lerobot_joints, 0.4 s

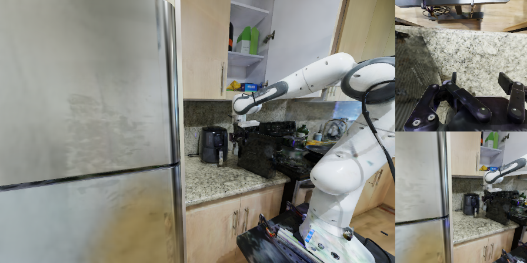R joints 5 -17 8 -129 1 108 13, 430 101 261, -9 -4 -99, 4 100 -5, 77. Camera -164 650 534, 91 -36 -22, -37 -93 0
{"j1.pos": 4.7, "j2.pos": -16.8, "j3.pos": 8.4, "j4.pos": -128.7, "j5.pos": 1.2, "j6.pos": 107.9, "j7.pos": 12.9, "grip.pos": 88}

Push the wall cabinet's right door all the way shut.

{"j1.pos": 5.1, "j2.pos": -45.4, "j3.pos": 4.2, "j4.pos": -142.5, "j5.pos": 1.4, "j6.pos": 113.5, "j7.pos": 8.0, "grip.pos": 49}
